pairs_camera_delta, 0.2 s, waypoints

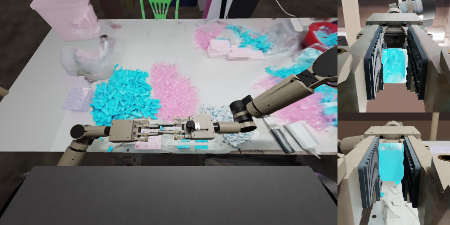R -24 59 422, -100 1 0, -1 -91 41, 17. L -36 70 445, 100 -1 0, -1 -91 41, 17. Base. Head 0 66. Camera 640, -1 -41 -91

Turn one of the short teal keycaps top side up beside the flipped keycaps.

R: position x=+0 y=+0 z=+0 rotation rx=+0.0 ry=-0.2 rz=-0.1 grip=-5 | L: position x=+0 y=+0 z=+0 rotation rx=-0.1 ry=+0.0 rz=+0.0 grip=+14 | base forward=+0 left=+0 turn_left=+0.0 | head pan=+0.0 tilt=-0.1
